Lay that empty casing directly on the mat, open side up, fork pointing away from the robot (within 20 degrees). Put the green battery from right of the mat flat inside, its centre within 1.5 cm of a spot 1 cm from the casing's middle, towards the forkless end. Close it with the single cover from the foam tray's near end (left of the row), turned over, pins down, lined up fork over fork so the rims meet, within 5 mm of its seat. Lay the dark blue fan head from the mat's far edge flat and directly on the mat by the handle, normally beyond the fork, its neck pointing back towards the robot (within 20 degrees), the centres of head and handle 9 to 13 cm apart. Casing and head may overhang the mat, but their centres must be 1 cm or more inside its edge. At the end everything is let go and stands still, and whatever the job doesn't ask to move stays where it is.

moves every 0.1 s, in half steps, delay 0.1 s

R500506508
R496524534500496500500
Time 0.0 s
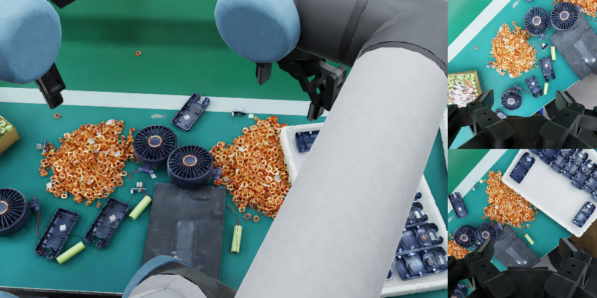C557 R525638360500600499571500429085 L435638365500600499570499429085

R489554570500492500500
R476592610500488500500
R455634643500484500500
R430674665500480500500
R436648631500484500500
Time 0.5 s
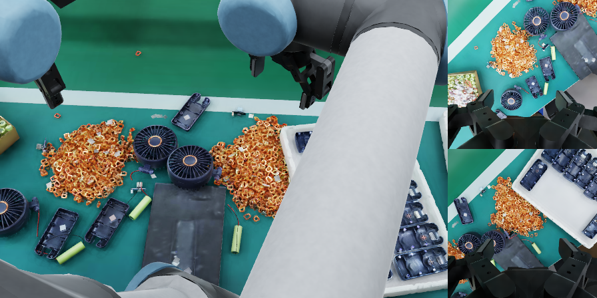C557 R523647372500600500574500432085 L435638365500600499570499429085

R411674629500482500500
R387696620498480499500
R405662590498484499500
R385684581498482499500
R373694565498482499500
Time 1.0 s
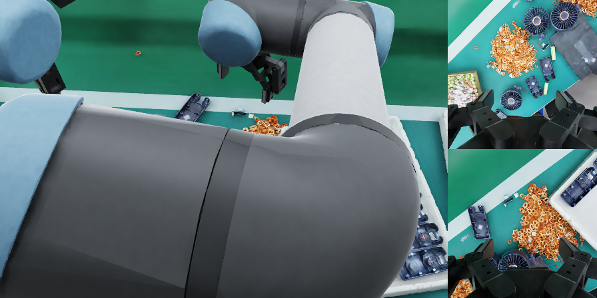C557 R510672392500600500580500440085 L435638365500600499570499429085

R367700551499482502500
R372688535499484502500
R396650518499488502500
R427604505498492499500
R457564497
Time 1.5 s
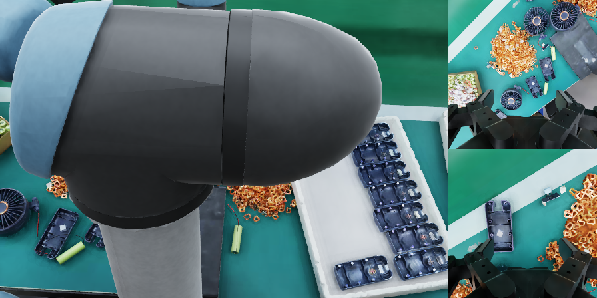C557 R492698401500600501585500447085 L435638365500600499570499429085

R476536495
R487520494
R494512494
R496510492
R498506493
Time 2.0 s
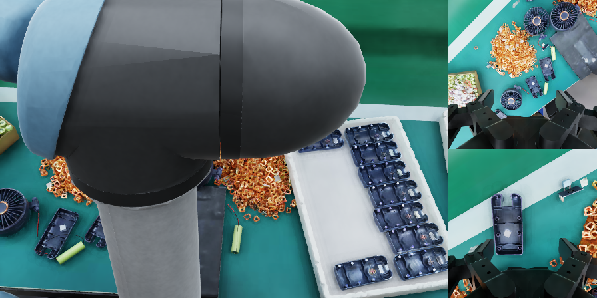C557 R488703401500600500585500448085 L435638365500600499570499429085

R499504496
R501502496
hold
hold
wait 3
R497500510500500500475 L491500501
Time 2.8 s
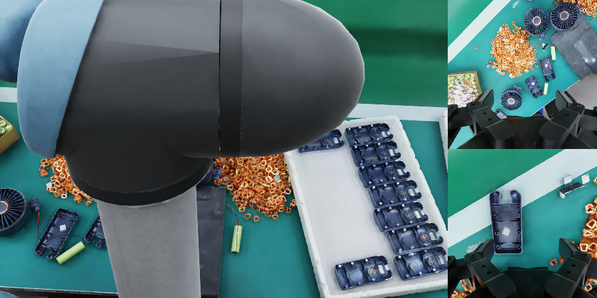C557 R488704400501600500585499448085 L435638365500600499570499429085

R495502517500500500475 L482500503
R494502519500500500475 L480500504
R493502523500500500476 L477500505
R493502523502500501490 L475500507
R490502524 L475500507
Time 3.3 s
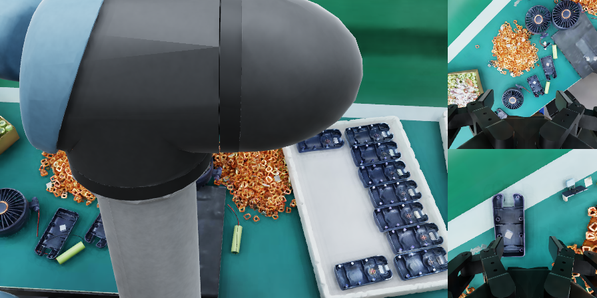C557 R488705402501600500585499448060 L433638365500600499570499429085

R492502518 L481500507
R492502520 L486498504
R492502520 L492498504
R491502522 L495498503
R489500522
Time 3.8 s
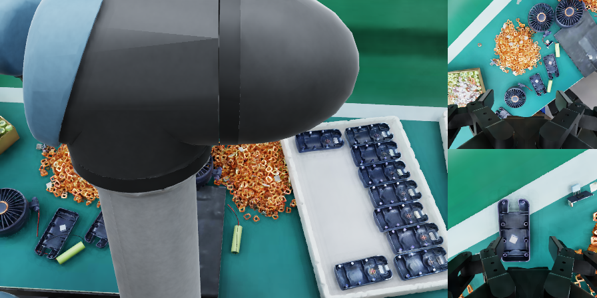C557 R487705404501600500585500448060 L431638366500600499570499429085

R490502520
R490502518
R491504516
R491504514
R492504512
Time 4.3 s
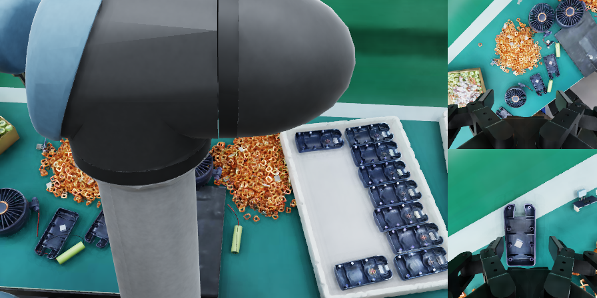C557 R486706406501600500585500448060 L430638366500600499570499429085

R494504513
R495504511
R495504509
R495504509
R496506507
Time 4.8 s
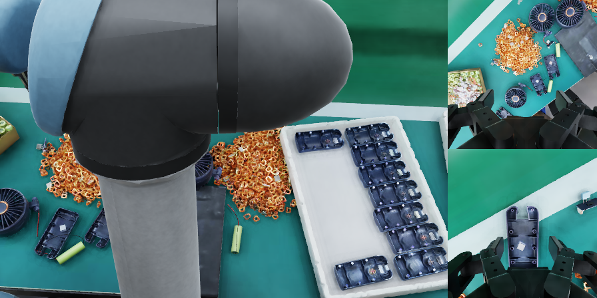C557 R486706407501600500585500448060 L430638366500600499570499429085

R494506506
R494506505
R494506505
R496508505
R496508505
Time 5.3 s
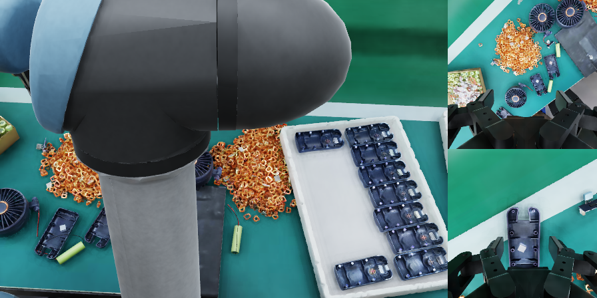C557 R486707408501600500585500448060 L430638366500600499570499429085

R497508503
R497508503
R495506503
R495504503
R496502501
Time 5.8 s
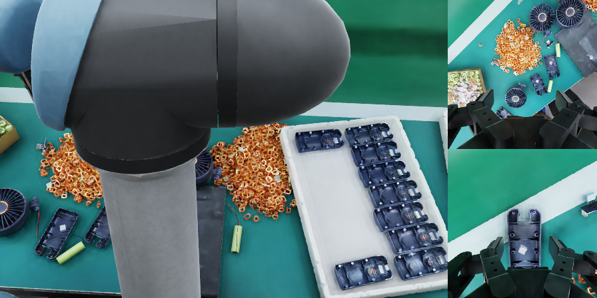C557 R486708408501600500585500448060 L430638366500600499570499429085

R496502501
R496502501
hold
hold
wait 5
R502498501500500500460
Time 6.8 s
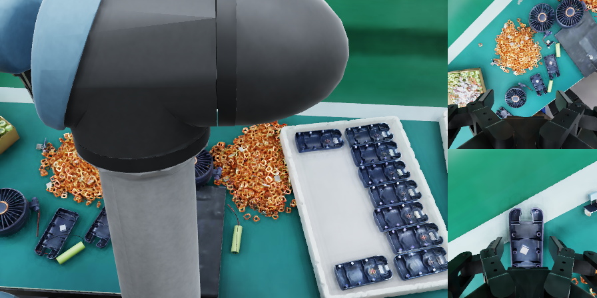C557 R485709408500600500585500448060 L430638366500600499570499429085

R502498501500500500460
R502488501500500500460
R502478501
R502468501500500500460
R501460503500500500460
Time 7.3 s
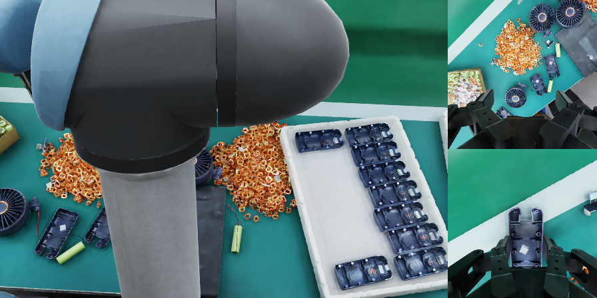C557 R485708408500600500585500448040 L430638366500600499570499429085

R501456503500500500460
R501454503500500500460
R501452503
R501452503
R501452503
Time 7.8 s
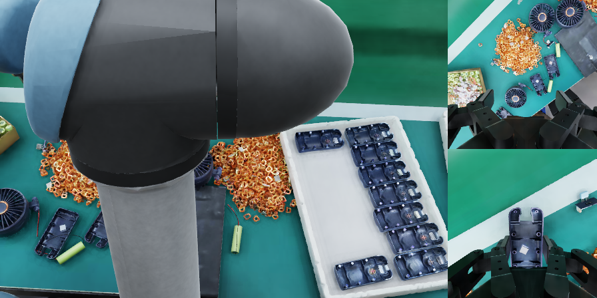C557 R485702408500600499585499448040 L430638366500600499570499429085

R501452504
R501462504
R501470504
R501480503
R501486503
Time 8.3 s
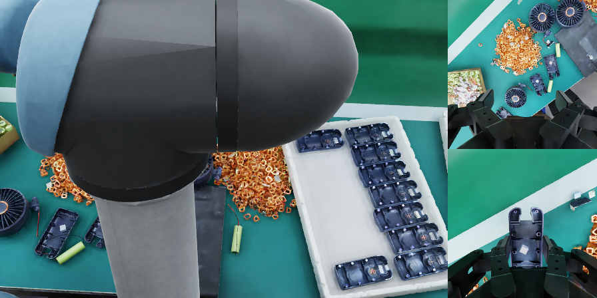C557 R485698408500600499585499448040 L430638366500600499570499429085

R501490503
R501492503
R501492503
R501494503
hold
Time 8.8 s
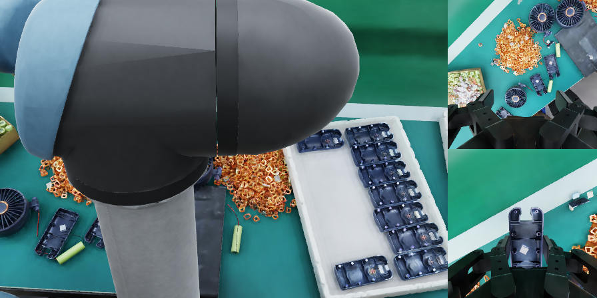C557 R485696408500600500585500448040 L430638366500600499570499429085

hold
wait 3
R498498487500498500490
R490486453500494500490
R477470399500486500490
R466458334500478500490
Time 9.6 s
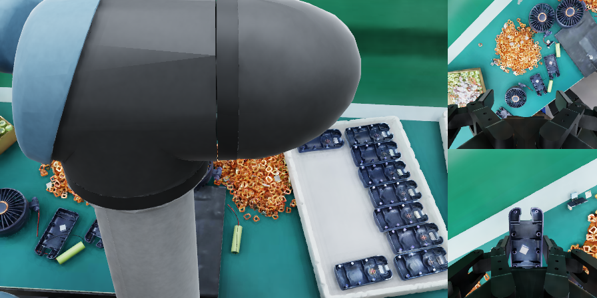C557 R485695407500600500586500449040 L430638366500600499570499429085

R458456271500470500490
R465466305500474500490
R465478269498470499490
R469496243498466499490
R476504289498472499490
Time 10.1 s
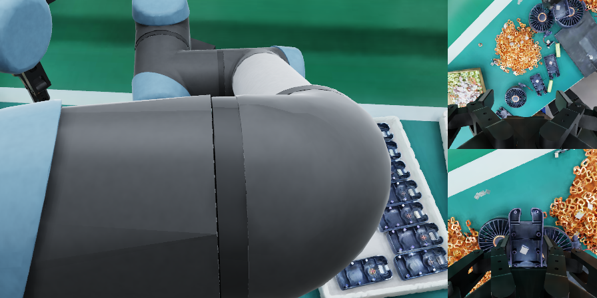C557 R480689379500600501592500460040 L430638366500600499570499429085

R480520268498470499490
R488538264498468499490
R493554261498468499490
R498560279500470500490
R500556326500476500490
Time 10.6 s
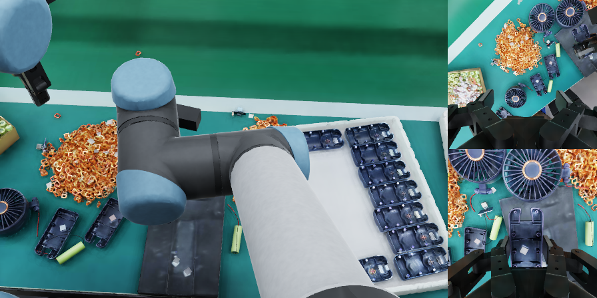C557 R477691345500600500597500475040 L430638366500600499570499429085

R501544383500484500490
R501530429498490499490
R500518460498494499490
R499512477
R500508485
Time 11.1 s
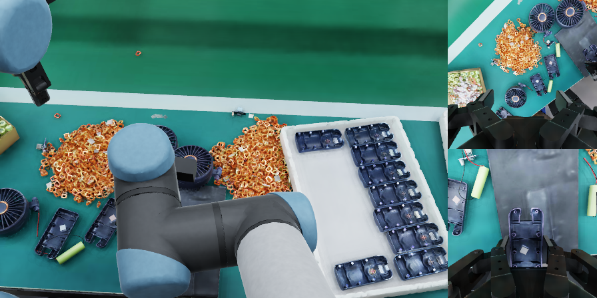C557 R477696328500600501598500483040 L430638366500600499570499429085

R499506489
R500504494
R499504496
hold
hold
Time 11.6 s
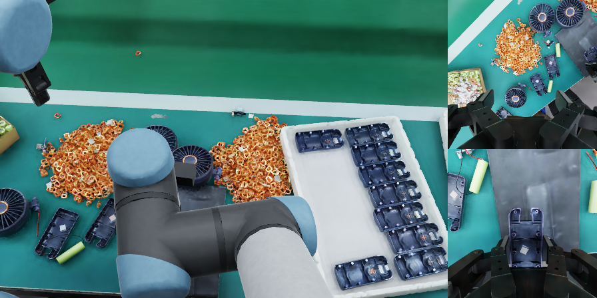C557 R477697326500600500599500484040 L430638366500600499570499429085

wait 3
R501506503
R501512503
R501516503
R502518501
R502518501
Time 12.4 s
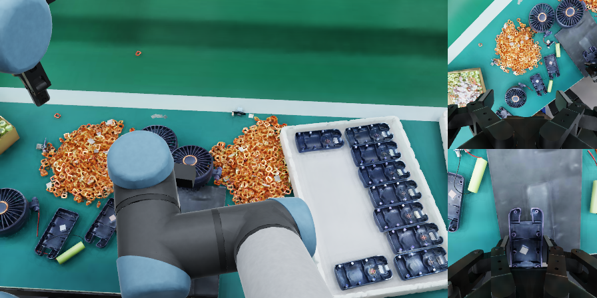C557 R477698326500600500599500484040 L430638366500600499570499429085

R502518501
R502518501
R502516501
R502516501
R502514501
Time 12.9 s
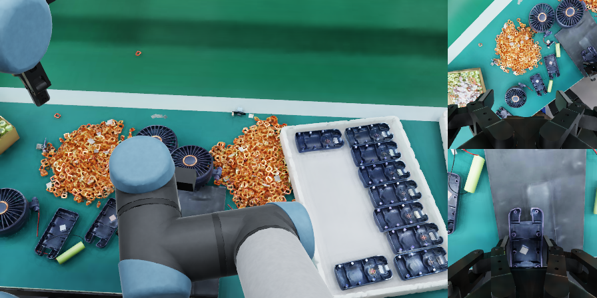C557 R477701326500600500599500484040 L430638366500600499570499429085

R502514501
R502512501
R502510501
R502508501
R502508501
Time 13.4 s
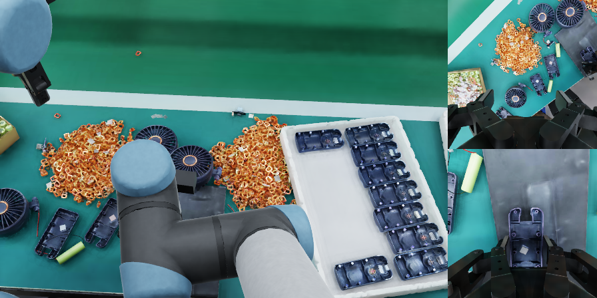C557 R477703326500600500599500484040 L430638366500600499570499429085

R504508501
R504508501
R502508501
R502508501
R502508501
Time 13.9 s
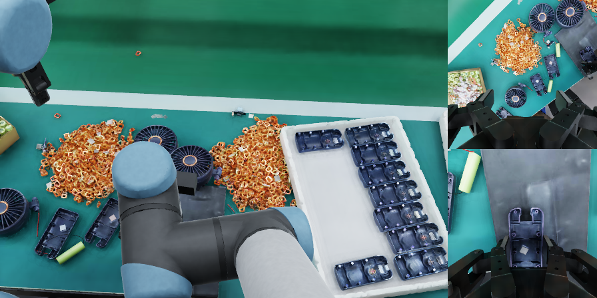C557 R478704326500600500599500484040 L430638366500600499570499429085

R502508501
R502508501
R502508501
R502506501
R502504501
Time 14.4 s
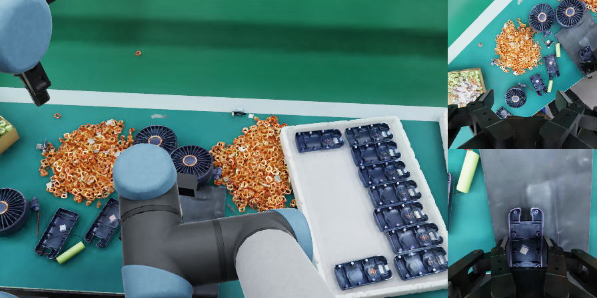C557 R478705326500600500599500484040 L430638366500600499570499429085

hold
hold
hold
hold
R500500500500498500515
R500500500500498500515
